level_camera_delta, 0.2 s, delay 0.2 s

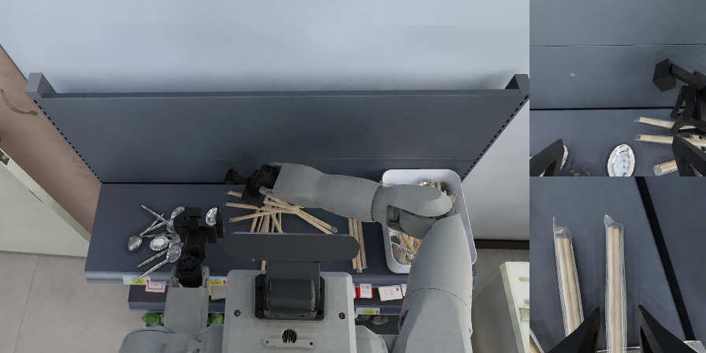R -77 1312 616, -33 93 18, 34 -6 94, 30. L -203 1179 507, 4 32 95, 100 -2 -4, 89. Camera 1330, -2 89 46, 100 2 0

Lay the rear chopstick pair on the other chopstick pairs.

R499509500500500500501
